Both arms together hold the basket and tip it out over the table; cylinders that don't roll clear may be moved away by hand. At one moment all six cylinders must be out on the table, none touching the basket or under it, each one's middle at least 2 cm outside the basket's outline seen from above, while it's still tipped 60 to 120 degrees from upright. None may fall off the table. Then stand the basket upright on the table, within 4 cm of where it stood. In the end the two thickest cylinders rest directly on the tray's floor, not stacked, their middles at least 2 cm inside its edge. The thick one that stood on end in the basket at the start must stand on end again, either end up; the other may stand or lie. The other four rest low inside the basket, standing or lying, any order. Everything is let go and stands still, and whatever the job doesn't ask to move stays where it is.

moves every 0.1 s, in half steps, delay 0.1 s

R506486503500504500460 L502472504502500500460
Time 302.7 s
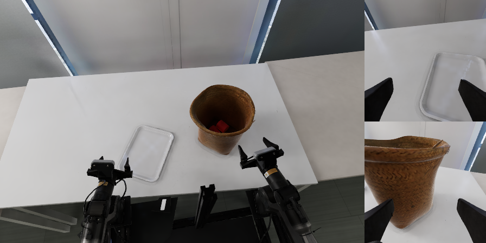C559 R561698349474525593595492529100 L425707338498540592600509498100

R509474507502506500460 L503444508504500500460
R513460509502510500469 L505418516506500501469
R517452512504512502488 L506408521506500499489
R517448512504512500500 L508408523
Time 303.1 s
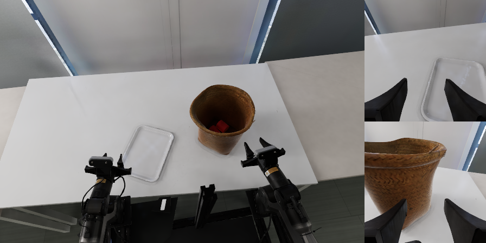C559 R562695350476525594596492526057 L425699339498539592599510498057

R513462509504508500500 L507432517504502498500
R511462509504508500500 L506432519506502499500
R513462511502508500500 L506430523
R517456514504510500500 L507416529506500499500
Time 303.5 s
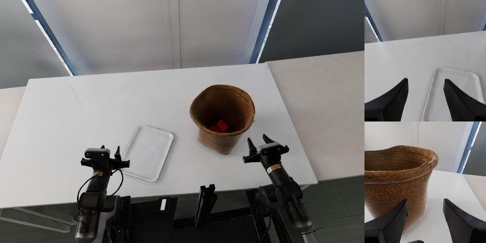C559 R564689352481524595597492521056 L426686342498536593600510498055

R513464509504508500500 L506434523
R517458512504510498500 L522440526502510504500
R521446516504514498500 L537438534497520510500
R526434520504518498500 L559446534493532515500
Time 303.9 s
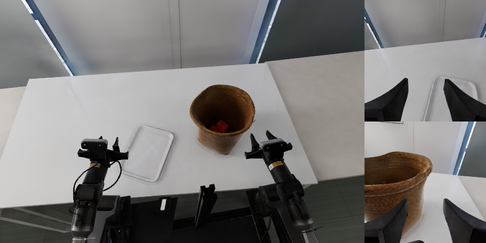C559 R566683353486523596598492516056 L428675347501535594599511495055

R530430521506518499500 L572462529490538519500
R530430523506518501500 L578480521488540523500
R530432523506518501500 L581486517488542525500
R528430525504516500500 L583486518488540525500
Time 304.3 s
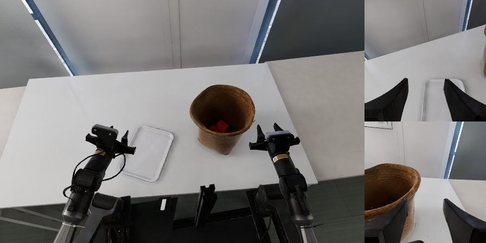C559 R571673357496520598600492506056 L440670351518542589593521471055

R528430527504514500500 L585484516488540523500
R518450520504510500500 L559488511492528517500
R509474517495506506500 L559488509494528518500
R500490518489502509500 L571488511492530519500
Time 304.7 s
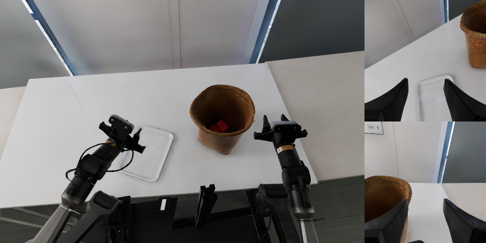C559 R574665360501519598600493500056 L451668353529549582584529454055

R499494516491502509500 L564488508495526516500
R497498512491502513500 L568490508494526518500
R495502512489502515500 L574490509494528520500
R495502510489502513500 L568492508494526518500
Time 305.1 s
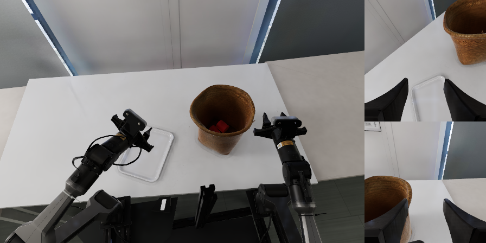C559 R574665362501525597600497500056 L461667354536555576575532442055

R493500509489502513500 L572492509494526520500
R491500511489502513500 L578492507494528520500
R491498511491502513500 L576492505494526518500
R491498513491502511500 L578494503496526520500
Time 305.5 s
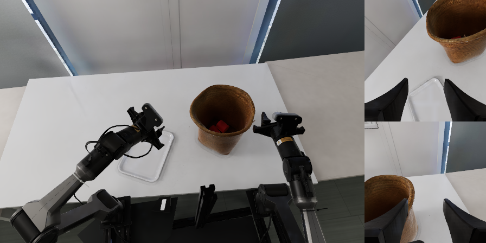C559 R573667363499531595600506499056 L473666356540562568561537430055

R491500513489502511500 L582496499496528520500
R491498513489502509500 L580494499496526520500
R491500511489504509500 L582496499496526520500
R491500511489504509500 L585498498496526522500
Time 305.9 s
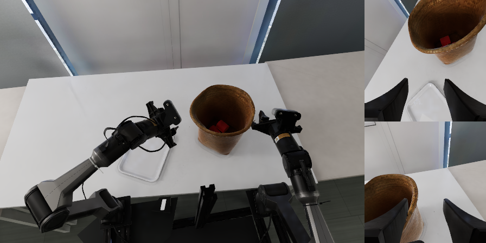C559 R571668364497538593599513497056 L488666356543569559544541420055

R491500511489504509500 L587500496498526520500
R491500513491504509500 L587502492498528520500
R487500513491504511500 L587504490498528520500
R487500513491504511500 L587504488498528520500
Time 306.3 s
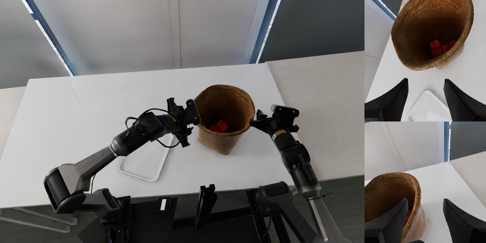C559 R569669366497543590598520494056 L502666356543574551527543414055

R487500513489504511500 L588508484500530520500
R487500511489504509500 L582510481500528518500
R485500511491504507500 L574510481501526516500
R489498509493504505500 L554508483499520512500
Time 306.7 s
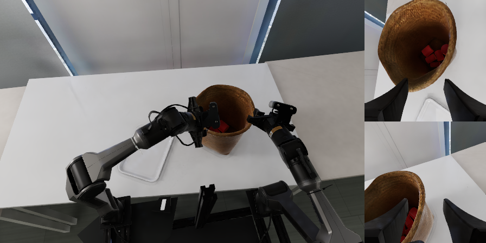C559 R566670367495549587596526491056 L516668355542579545509546411055

R493498509496504504500 L544510484501516510500
R493496507496502504500 L537510485501514510500
R493496507496502504500 L535510485503514508500
R491496507 L529508487503512508500
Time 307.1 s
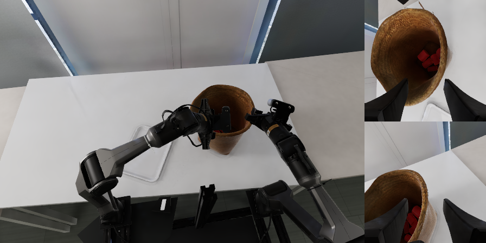C559 R565670368495551586595528488056 L522670353542581542500546411055

R491496507496502504500 L523508490503510506500
R493496505 L521504492503510506500
R495494506 L519504494503508506500
R495496506498502500500 L519504494503508506500
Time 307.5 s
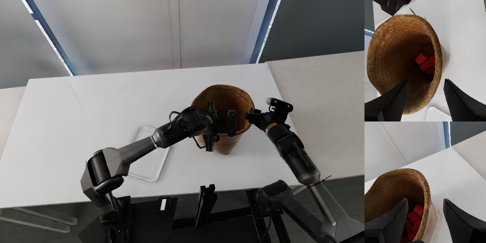C559 R564671368495553585594531487056 L526672352541582540493547412055

R497496506 L519504494504508504500
R499494506 L512502495502506504500
R499494506 L506500497
R499492506 L504496496
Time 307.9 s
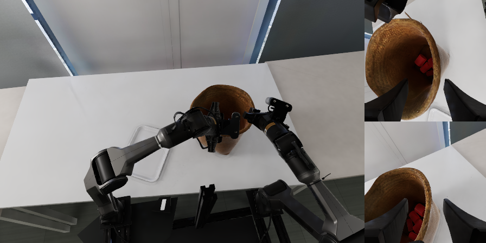C559 R563671368495554584594531486056 L527673352541582540490547412055

R502492504 L502496496
R502494504 L502498496
L504498496
L502498496
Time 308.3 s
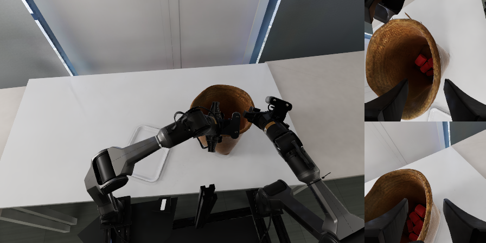C559 R563670369495554584594531486056 L528672351541582540490547413055

hold
hold
hold
hold
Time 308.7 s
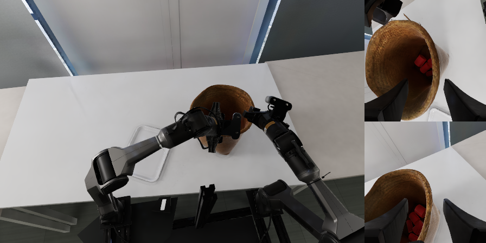C559 R563670369495554584594530486056 L528672351541582539489547413055

R497516508 L500516500497498506500
R497532516500498502500 L502532500493498513500
R494550526 L504552504488498519500
R493556532 L503560506488496521500
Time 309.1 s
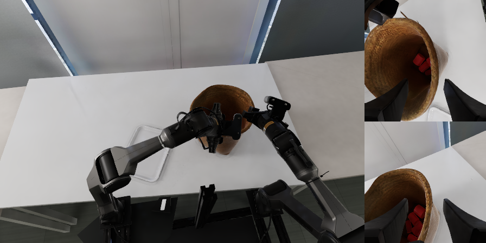C559 R563674371495554584595529487056 L528676351536585538487545411055

R493554530 L504556504488498517500
R496534520 L502536500491498509500
R498524520 L506526503496498504500
R500520522 L508520505
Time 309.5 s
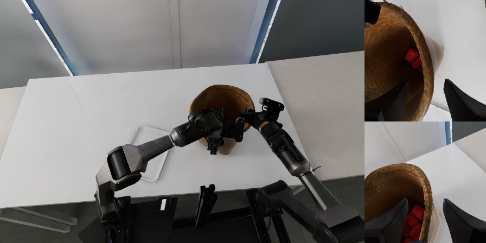C559 R562680375494554584595530487056 L529683352528589535484540410055

R500520522 L509520507
R500518518 L509520507
R501516516 L509520507
R501516514 L507522507
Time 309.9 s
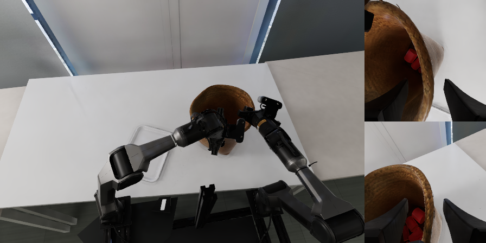C559 R562682378494554584595530487056 L530685353528589535484540410055

R501518514 L505524507
R501516514 L503526506
R501514510 L501522506
R500510504 L501516506
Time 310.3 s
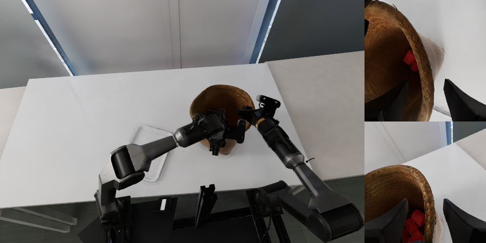C559 R561684381494554584595530487056 L531688353528589534483540410055

R500508500 L499512506
R502506498 L500508504
R500506498 L498508504
R500506498 L498508504
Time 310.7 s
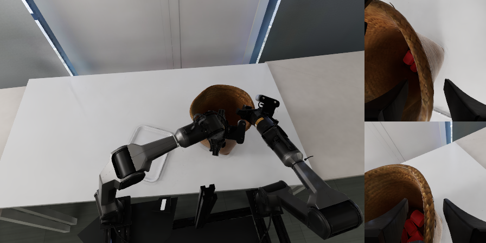C559 R562685381495555584595529487056 L531688353528590534483540410055

R500506498 L498508504
L500504502
hold
hold
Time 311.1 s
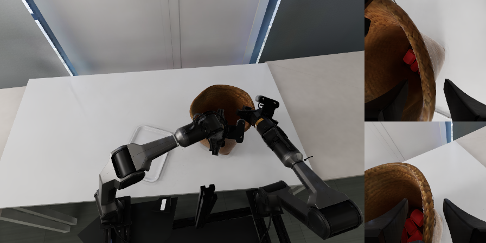C559 R561686381494555583594530487056 L531689354528590535485540410055

hold
R500498500500498500460 L500500498498500502460
R500498500500498500460 L500500498498500502460
R500498500500498500460 L500500500498500500460
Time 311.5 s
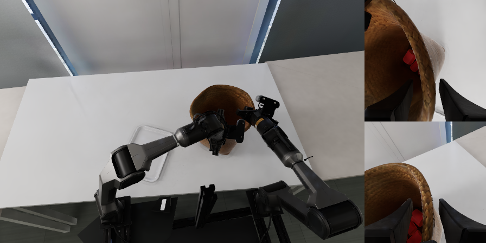C559 R562686381494555583594530487023 L531690354528590534485539409021

R498498500500500500478 L500496500500502500478
R498498500500498496484 L497492510502498500489
R500498500500498498484 L497492510502496498490
R500498500500500498484 L497492510502496498490
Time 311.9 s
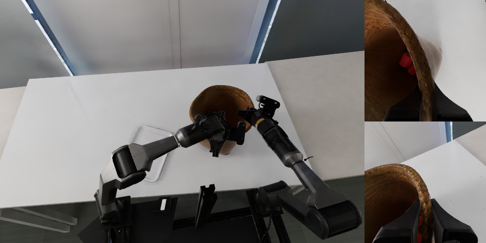C559 R562686381494555583594531486017 L531691352528591532482538409011

L497492508
L497492508
L497494508
L497494508
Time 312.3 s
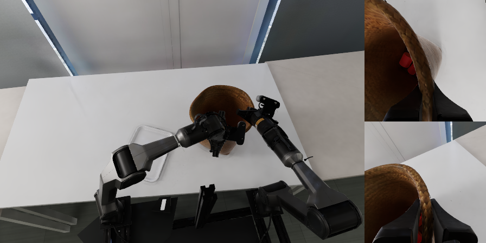C559 R562686381494555583594531486017 L531691352528591532482538409011

L497494506
L497494506
L497494506
L497494506
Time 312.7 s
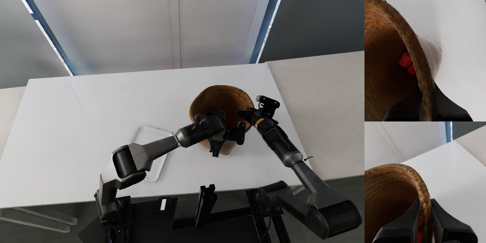C559 R562686381494555583594531486017 L531691352528591532482538409011

R504484502503498494490 L501486506503496494490
R506468505507498491490 L507480509505494490490
R507450507512496483490 L513472511509494485490
R509440507514494479490 L517466512512492481490
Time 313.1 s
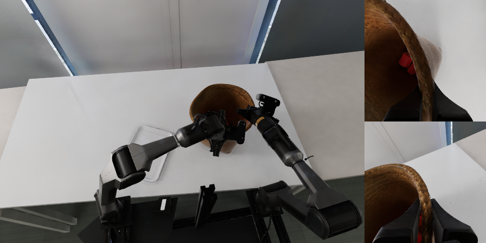C559 R562683382495553584595528488017 L532689353530589534484539409011

R513426509519492472490 L525462514514490473490
R515418511521492466490 L531462515515490467490
R515416515522490460490 L538464520515490463490
R512414517522488456490 L542464524514488459490
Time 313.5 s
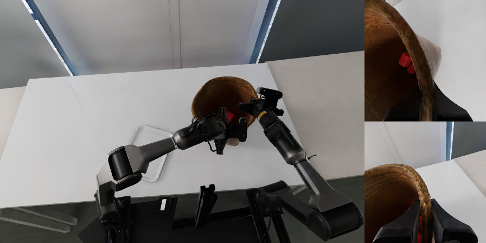C559 R563671385499546589599516493017 L536684355539582542493548413011

R512422521520488452490 L546470526512488457490
R508428525518488451490 L545474530510488455490
R505440531517488449490 L547482536508490453490
R505448535513488447490 L549488541507490450490
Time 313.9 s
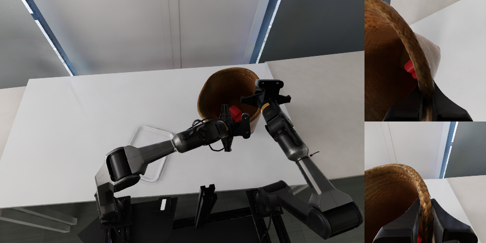C559 R565658389504535593600491500017 L544681360554566552510557418011

R506462541509492447490 L552494547503494450490
R508470547507494444490 L554498551501496448490
R509484551503498446490 L553506557497502449490
R511496555499502446490 L553512559493506449490
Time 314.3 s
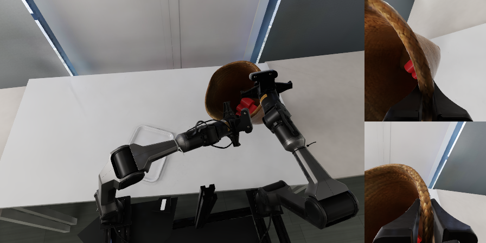C559 R567653397510531595594465501017 L553681368568548556527554420011

R517508558493508447490 L551518559488512451490
R517516558491510449490 L547520557486514453490
R523520556488514453490 L545522554484518456490
R527522553486518457490 L543520552482522458490
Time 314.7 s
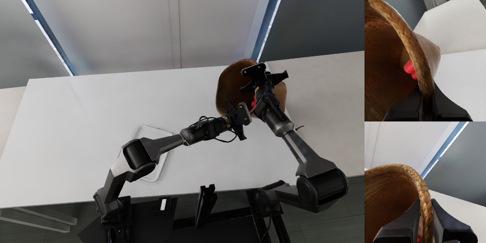C559 R570658407525533591581442499017 L562687377582532547533540415011

R532524549484520458490 L540520546479526462490
R532528545482522460490 L539520540477528464490
R535528537477522462490 L539520532475526466490
R533528533475520462490 L540518526473526465490
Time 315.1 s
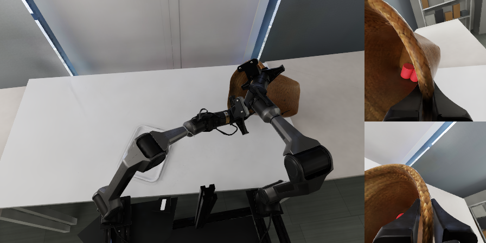C559 R576663414543535583570429494017 L569690382592521533527527407011

R536528525473518463490 L543516516471524467490
R538530520471518465490 L545516510469522467490
R541530510469516465490 L548516498467518467490
R540532502467512465490 L551514489463516466490
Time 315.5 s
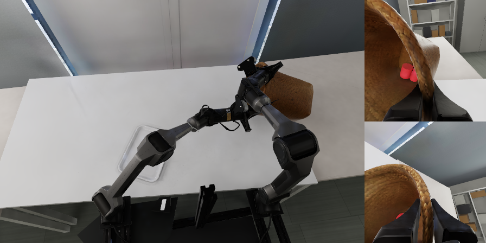C559 R584669418560537571555417497017 L576693384598508516516510402011

R541532490463510465490 L555512473461514466490
R542532480461506464490 L560508463459510466490
R532524475465502469490 L554506461463504470490
R527520470468498473490 L548506460466502475490
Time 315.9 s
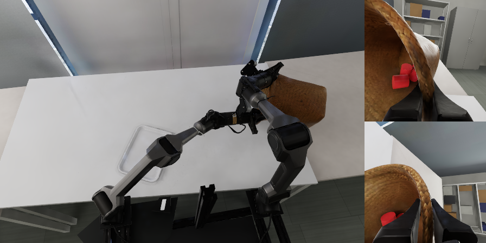C559 R592675416572537558539408510017 L586693379599492507506489401011

R517518471476496480490 L537512465474498482490
R512516475479494484490 L531514473477496486490
R506510478483494488490 L524514478483496488490
R504502480487494489490 L520512484485496491490
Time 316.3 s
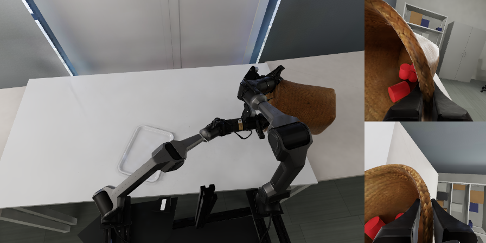C559 R596678413576537554531407519017 L591693373598484507504478403011

R502500482489494491490 L517512486487494493490
R502500482491494493490 L515514485489494493490
R502500482491494493490 L515516485488494495490
R502502480491494493490 L515518485488496495490
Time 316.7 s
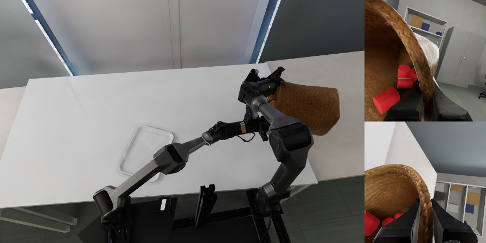C559 R597679411576536554528407523017 L592692371598481509504474403011

R502504480491494493490 L515520485488496495490
R502504480491494493490 L515520485488494495490
R500502480491494493490 L515518485488494495490
R500502480491494493490 L515520485488494495490
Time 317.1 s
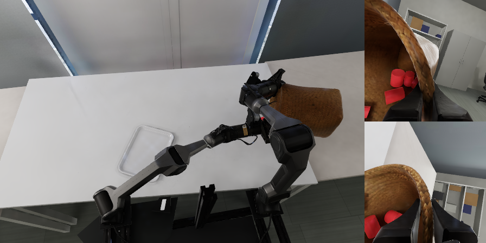C559 R598680409577536553525407526017 L594692369597479510503471404011

R500504478491494493490 L514520483488494495490
R500504478491494493490 L514522483488494497490
R500504478490494495490 L514522483488494497490
R500504478490494495490 L514524483488494497490
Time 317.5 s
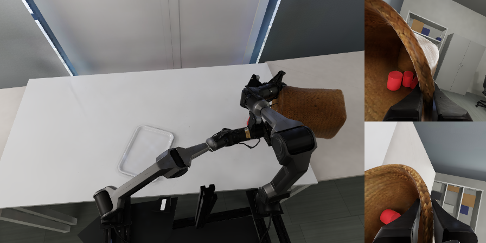C559 R599680407577535553522407529017 L596692366596476511503468405011

R500504476490494495490 L514524483488494497490
R500506476490494495490 L514526481490494497490
R500508476490494495490 L514528481490494497490
R498510474490494495490 L514530479488492497490
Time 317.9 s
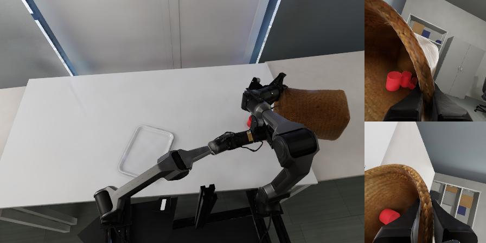C559 R600681404577535553520407532017 L598691363596474513503465406011

R499510472490494495490 L514530477488492497490
R499510470490494495490 L514530475488492497490
R499512466490492495490 L515532471488492497490
R499512464490492495490 L515534467488490497490
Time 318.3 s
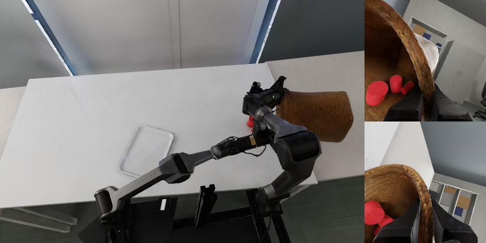C559 R601682400578534553515408537017 L600690358594471516504461408011

R497512468492492495490 L512534473490492499490
R497510472492494497490 L510536479492492499490
R496508476494494497490 L510536483492492501490
R494508477494494497490 L510536483492492501490
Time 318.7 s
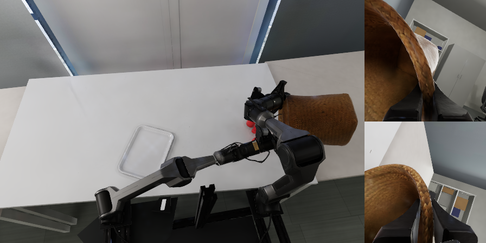C559 R601683396577534554512409540017 L602690354593469519505459409011

R494510477494494499490 L508538483492492501490
R496512478494494499490 L508538483492494501490
R496512476494494499490 L508540483492494501490
R496510480494496499490 L507540487494494503490
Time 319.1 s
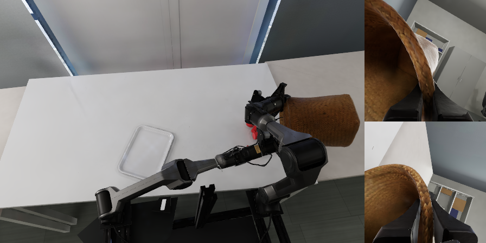C559 R601684393577533554510410542017 L603690351592468521505457410011

R493508487496496500490 L505540492494494503490
R493506491 L502540498496494504490
R495506491 L502540498496496504490
R495506491 L504540498495496506490
